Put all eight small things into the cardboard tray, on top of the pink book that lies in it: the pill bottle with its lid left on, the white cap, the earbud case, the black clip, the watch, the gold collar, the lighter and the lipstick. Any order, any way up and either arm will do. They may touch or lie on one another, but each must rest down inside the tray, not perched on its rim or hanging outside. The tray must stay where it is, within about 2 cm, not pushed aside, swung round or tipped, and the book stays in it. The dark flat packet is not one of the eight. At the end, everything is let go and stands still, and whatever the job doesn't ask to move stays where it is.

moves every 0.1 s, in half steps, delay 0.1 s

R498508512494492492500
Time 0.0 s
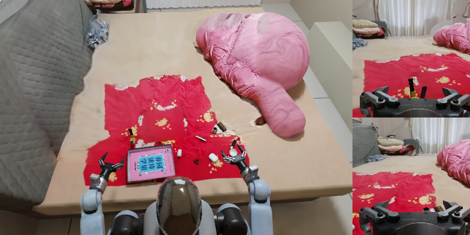C556 R576776388469525592595503531103e595788235 L411779380520528594598501479103e410789225

R497518524486484485500
R498532547477472472500e654414585
R498542562469462463500e685364621
R503554572463458457489
R506556577463458457489
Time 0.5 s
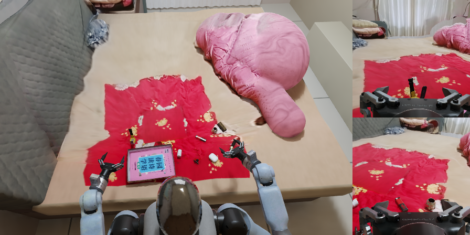C556 R573783397457549576584491554102e621767254 L411779380520528594598501479103e410789225

R509556580463460457479e593166704
R515558582463462455485e500086739
R515572588461458450479e412146768
R518580600458454445486e349256782
R508578611459454448488e321374772
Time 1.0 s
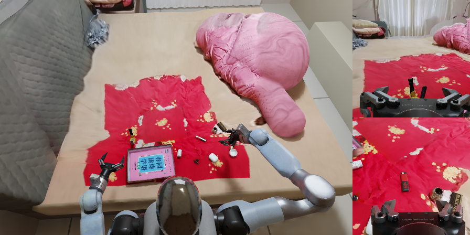C556 R572795414458581540555488583075e631705301 L411779380520528594598501479103e410789225

R501570613464458453494e321476730
R511562602473470465500
R512552598482476471500
R513540575489486482500
R509528561497494491500
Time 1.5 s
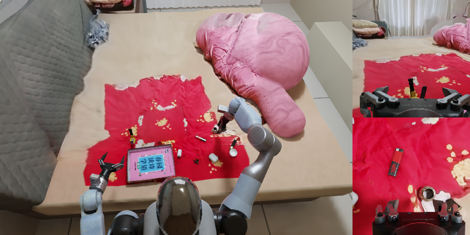C556 R571811436480598504522500597067e594697349 L411779380520528594598501479103e410789225

R512512535
R504502514
R501496502
hold
hold
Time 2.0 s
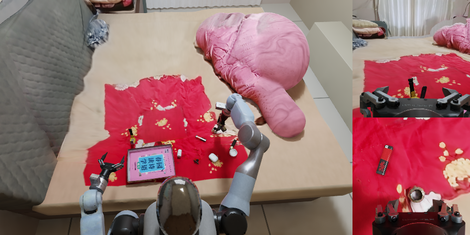C556 R572813442483598504521500598067e587704355 L411779380520528594598501479103e410789225

hold
R499520504
R495540509
R492560506
R489564507
R493550504
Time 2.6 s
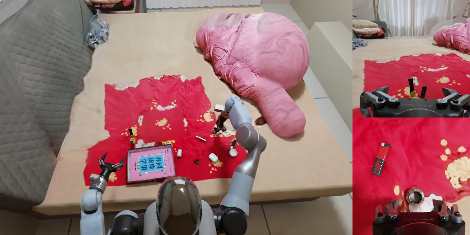C556 R572820443483598504521500598067e586709357 L411779380520528594598501479103e410789225

R493536502
R496514505500500500460
R498506501500500500460
R497500503500500500460
R498500501500500500463
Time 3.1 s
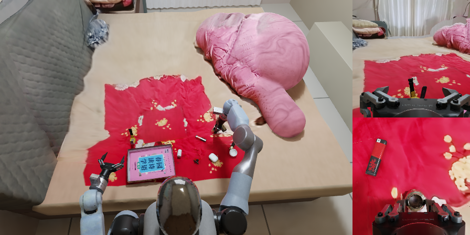C556 R571828443483598503521501598038e584714359 L411779380520528594598501479103e410789225

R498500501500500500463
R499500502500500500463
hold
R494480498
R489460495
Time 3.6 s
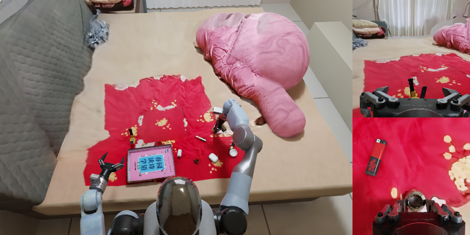C556 R570827443483598503521501598038e584713359 L411779380520528594598501479103e410789225

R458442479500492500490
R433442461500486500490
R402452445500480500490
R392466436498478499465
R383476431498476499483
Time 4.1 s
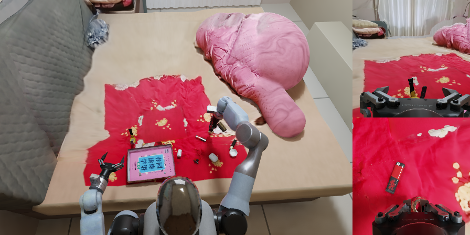C556 R556815436482598503512500599009e584700355 L411779380520528594598501479103e410789225

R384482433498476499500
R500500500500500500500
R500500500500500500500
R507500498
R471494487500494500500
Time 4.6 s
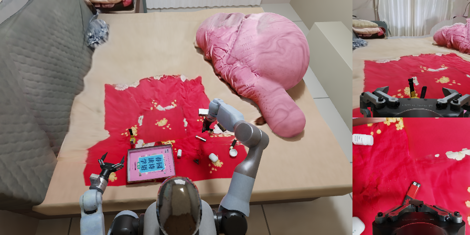C556 R543812429482598501504500600000e582694354 L411779380520528594598501479103e410789225

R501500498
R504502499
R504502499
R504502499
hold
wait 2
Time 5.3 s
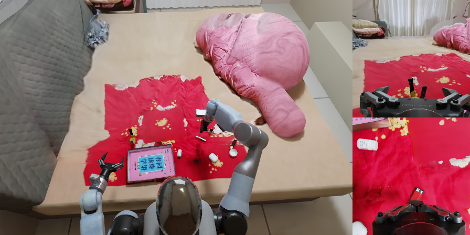C556 R541812429482598501502500600000e581693354 L411779380520528594598501479103e410789225

hold
R519498508500498500514
R535498515500496500506
R568498531500494500540
R588498541498492499540
R597500546501496498540
R590504546502496499533
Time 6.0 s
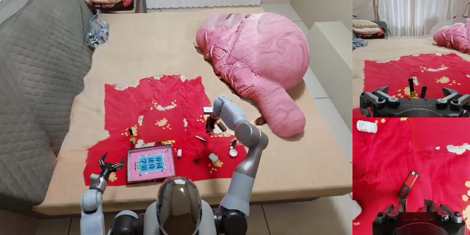C556 R554812434482598498496501600039e583697355 L411779380520528594598501479103e410789225

R567508535502498501521
R549510525500500500511
R523504513
R506500508
R496498505
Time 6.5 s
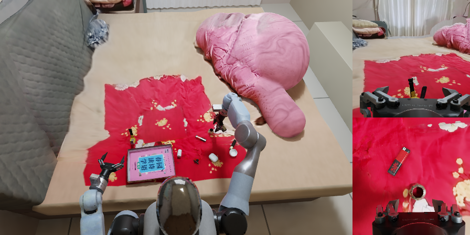C556 R567814439483598498495501600065e584705357 L411779380520528594598501479103e410789225

R495498503
R496498501
R496498501
hold
hold
hold
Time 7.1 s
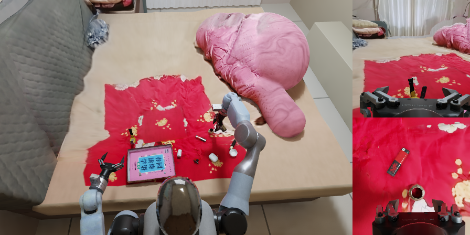C556 R567813440483598498495501600065e583705357 L411779380520528594598501479103e410789225

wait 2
R495520503
R488542505
R487562502
R489566501
R494552500
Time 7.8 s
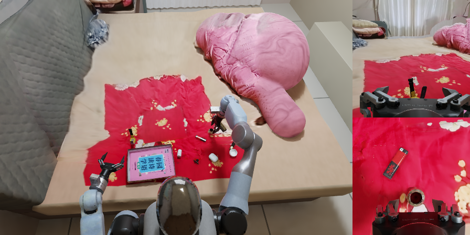C556 R564822440482598498494501600065e581710359 L411779380520528594598501479103e410789225

R496536501
R499516502502502501460
R501508502502502501460
R502502499500500500460
R502502499501500498462
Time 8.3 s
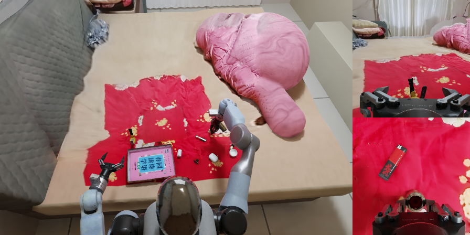C556 R563828440482598499495500600039e581714360 L411779380520528594598501479103e410789225

R502502499501500498462
R502502499500500500462
R504500499
R504500499
hold
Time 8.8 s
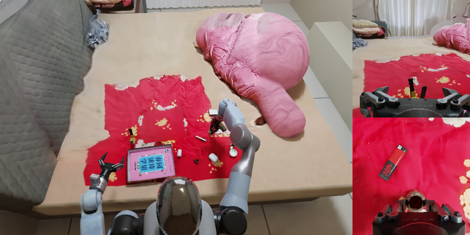C556 R563828440482598499495500600039e581713360 L411779380520528594598501479103e410789225

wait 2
R494480498
R491458495
R455440478500494500490
R422438460500490500490
R390450441498486499490
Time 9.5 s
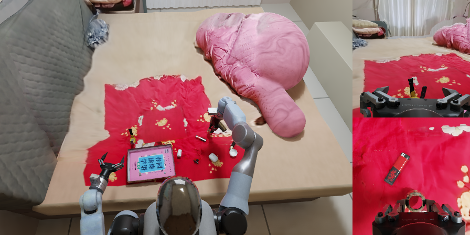C556 R559820438483598499494500600039e581706358 L411779380520528594598501479103e410789225

R380462434498486499490
R374474428498484501490
R374478428499484502490
R374486428499484502490e481472494
R372488427498484501490e477484499
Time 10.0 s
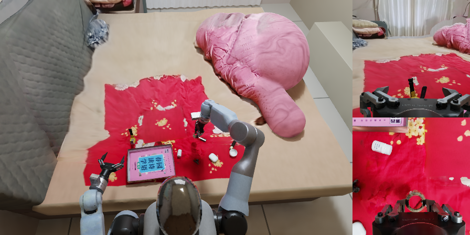C556 R530812423483599497482500598039e576691355 L411779380520528594598501479103e410789225

R374494428498484501490
R372496432500484500490
R375502430500486500490
R375506430499484502490e460514515
R384516433498486501490e464530521
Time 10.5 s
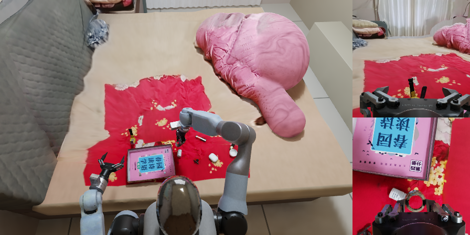C556 R500811407484599495470500596039e566689356 L411779380520528594598501479103e410789225

R388526436498488501490
R429548458499490502490
R468566480
R499562496e504554520
R499546498e506548514
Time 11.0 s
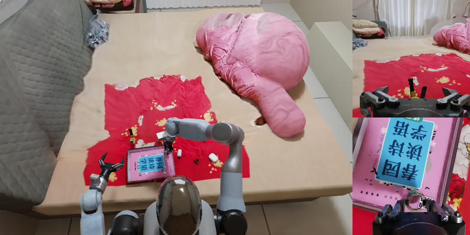C556 R483822397484599494463500593039e558696360 L411779380520528594598501479103e410789225

R494520500498502501515
R496506501500500500515
R495498503500500500513
R496498499500500500505e506508502
R496498499e506508502
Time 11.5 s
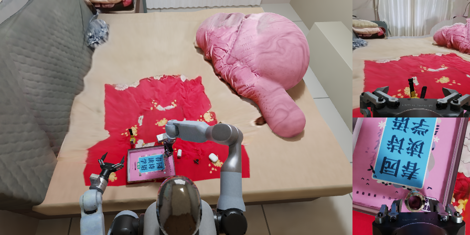C556 R482826397484599493463501593052e559702362 L411779380520528594598501479103e410789225

hold
hold
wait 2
R500478500
R500458500
R512442508504476501500
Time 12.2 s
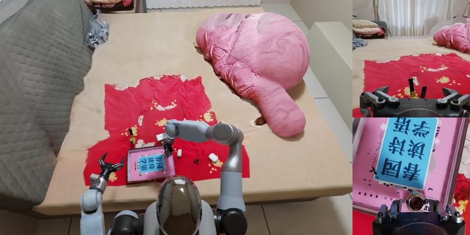C556 R482824396484598493463501593053e560701362 L411779380520528594598501479103e410789225

R525444508507452504500
R538460512509432505500e538488491
R541478508508422507500e541506496
R546488508505422510500
R561488512505426510500
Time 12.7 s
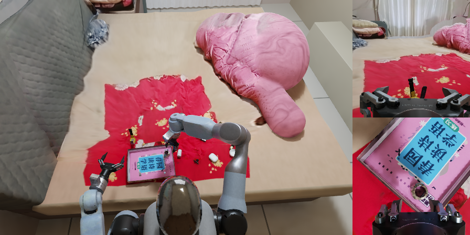C556 R489814397484598490420493560053e567697359 L411779380520528594598501479103e410789225

R573494516504440507500
R572500518503450505500
R558508516503468505500e545528497
R545514512501484502500e542532498
R520508504499494502500
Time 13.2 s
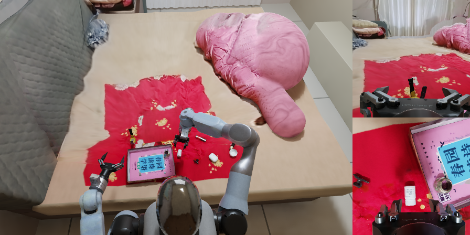C556 R505814400485598485402487518053e577699358 L411779380520528594598501479103e410789225

hold
R499498504
hold
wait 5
R499520498500502500500
R497542495500506500500
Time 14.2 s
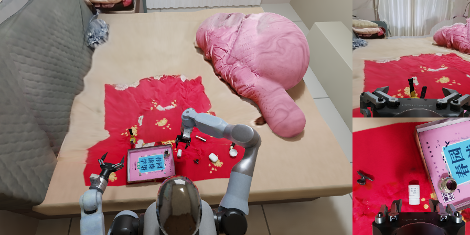C556 R506815401484598485402487516053e579702358 L411779380520528594598501479103e410789225

R495560488
R492566485
R490552486
R495538490e500532506
R499518498500500500460e508524502
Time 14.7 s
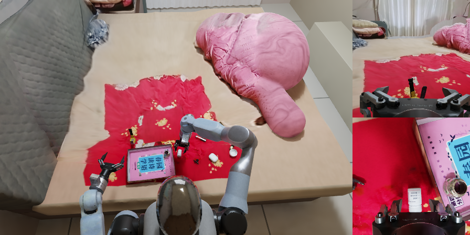C556 R504827399484598485403487519053e578708360 L411779380520528594598501479103e410789225

R499508498499502502460
R499500502500500500460
R500500500500500500475
R499500498500500500475
R499500498500500500475
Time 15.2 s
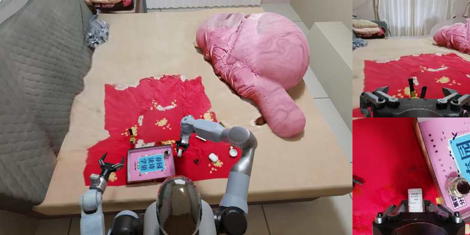C556 R504829399484598485403487519026e579711360 L411779380520528594598501479103e410789225

hold
hold
R499476498
R499454498
R485416502500504500490
R473394500500510500490
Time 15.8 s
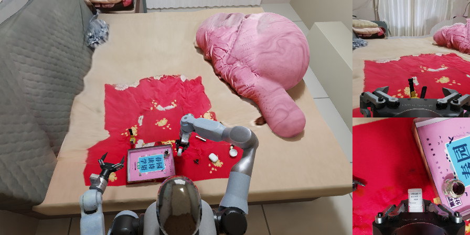C556 R504825398484598485403487519026e579709360 L411779380520528594598501479103e410789225

R431408500502524501490
R400438492502536501490
R382480483500540500490
R383500487500542500490e437516521
R395534489500538500490e438540525
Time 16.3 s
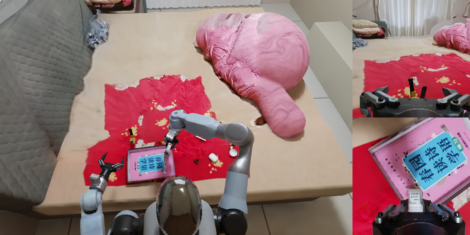C556 R483808397480598491412487546026e570700360 L411779380520528594598501479103e410789225

R403556489499534502490
R442574493498522499490
R472578496498510499490
R497564503e497554510
R504548501e504550507
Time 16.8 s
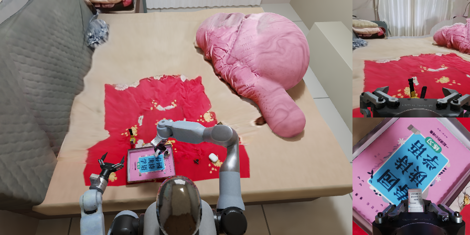C556 R467822395479598495424487563026e558711364 L411779380520528594598501479103e410789225

R499520502499502502515
R499506504500502500515
R499500504500500500513
R499500502500500500505e504510501
Re506510502
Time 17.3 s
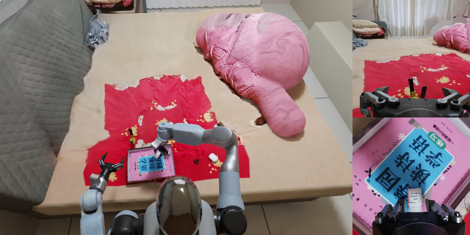C556 R467827395479598495424487563039e559716365 L411779380520528594598501479103e410789225

hold
hold
hold
R502478501
R500456500
R526438512498516501500
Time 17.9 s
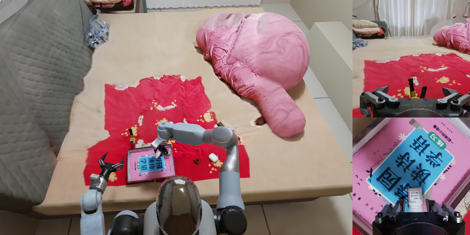C556 R467826395479598494424488564040e560717365 L411779380520528594598501479103e410789225

R552436520496532501500
R575452529493552502500e584492484
R572466524491564503500e587504481
R575482521490568505500
R575486521490566505500
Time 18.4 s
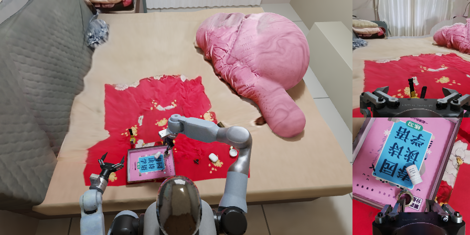C556 R483812402476597498457491590040e577712361 L411779380520528594598501479103e410789225

R583490523491562508500
R589492529493558508500e568464462
R599494530494550506508e557442459
R615494541498542501508
R619500541497540503509
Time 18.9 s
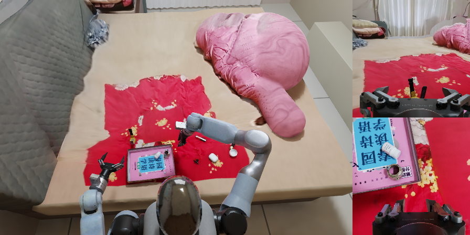C556 R505810409471595506508497600044e595708352 L411779380520528594598501479103e410789225

R617504540498540506505e555484456
R619506542499538504505
R621508543499534504500
R609514540499530504500
R602520537499526504500e519488479
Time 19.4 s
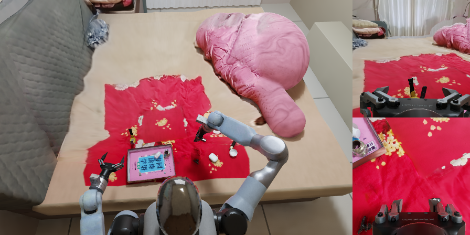C556 R535811420470594514540499592052e608706342 L411779380520528594598501479103e410789225

R572522526499514502500e500476492
R558518522502508499500
R524510509
R510504503e496494501
Re493490504
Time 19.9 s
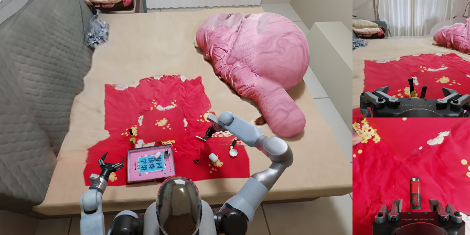C556 R548815424470594517549500587052e610705340 L411779380520528594598501479103e410789225

hold
hold
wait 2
R493520504
R486542506
R479560506e465510533
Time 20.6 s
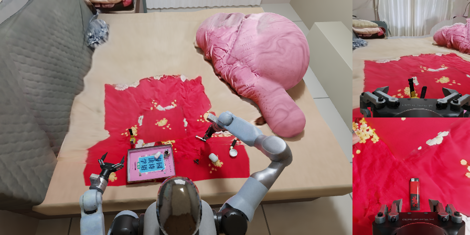C556 R548818425470594517549500587052e609705341 L411779380520528594598501479103e410789225

R479564508e457510537
R489552507
R495538503
R497518503498500499460
R498506501498500499460e480488511
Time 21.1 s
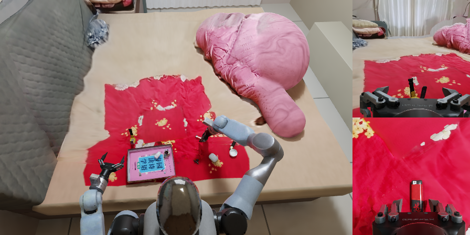C556 R544829427470594517549500587047e602708347 L411779380520528594598501479103e410789225

R499500502500500500460e486484506
R504500501501500498477
R502500499500500500479
R501500498500500500479
R501500498500500500479
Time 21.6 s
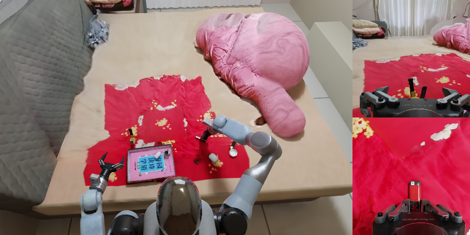C556 R543830427470594517549500587022e600706349 L411779380520528594598501479103e410789225

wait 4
R494480498
R491458495
R459440477500502500490
R428436455499504502490e488440486
R395446434499502502490e475438492
R395462426
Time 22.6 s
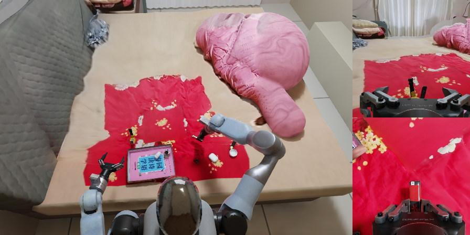C556 R534818422470594518552500585022e599698346 L411779380520528594598501479103e410789225

R387476418498500499490
R382480420499502502490e451458510
R383486418500502500490e433452515
R390490421501502498490
R388496420498502499490
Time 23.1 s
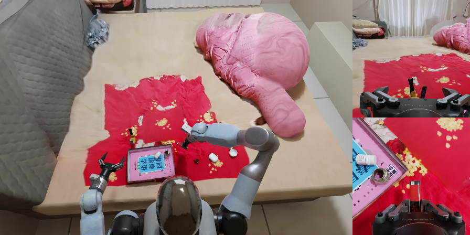C556 R506813404471594519556500583022e587688348 L411779380520528594598501479103e410789225

R384498421500502500490e408470520
R384504421500502500490e397474521
R390508422
R389514424500502500490
R385518423500504500490
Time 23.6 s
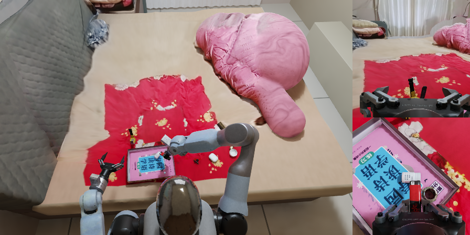C556 R481813387472594520559500581022e568683353 L411779380520528594598501479103e410789225

R392526427e428558537
R398532436499502502490e440578540
R420544448
R437548460
R472544483e489578524
